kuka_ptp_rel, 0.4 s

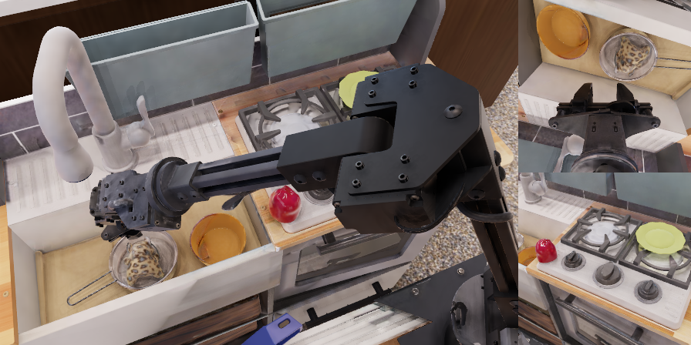R joints 53 32 3 -25 46 54, 288 293 2, 35 -6 -94, -22 97 -14, 35. Camera -10 258 501, 52 -21 -83, -38 -93 0

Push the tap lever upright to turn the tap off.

PTP_REL {A1 -0.17, A2 8.00, A3 -7.93, A4 11.44, A5 -0.27, A6 10.01}
GRIP(35.8)
